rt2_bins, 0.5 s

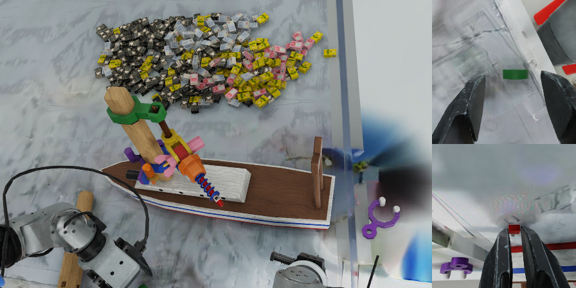R 237 -172 0, 50 -10 -86, 24 97 2, 9. L 182 120 9, -25 -42 -87, -86 51 1, 45. Camera 0 -198 717, 53 25 -81, 14 -97 -21

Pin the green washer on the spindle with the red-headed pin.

0 128 128 128 128 128 128 255 127 126 125 128 128 129 111
